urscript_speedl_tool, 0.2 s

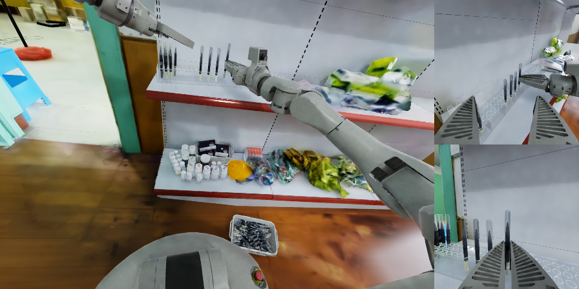R 75 215 768, -45 6 89, 89 0 45, 8. L -112 136 672, 62 41 66, 73 0 -68, 119. Base. Head -14 42. Camera 1047, 9 65 75, 99 -14 0

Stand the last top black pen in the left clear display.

speedl(in_tool([-0.020, 0.000, -0.002, 0.00, 0.00, 0.00]), a=5) # right
rq_move(255) # right
speedl(in_tool([0.000, 0.000, 0.000, 0.00, 0.00, 0.00]), a=5) # left
rq_move(1) # left
set_base([0.000, 0.000, 0.00])
set_head([0.00, 0.00])
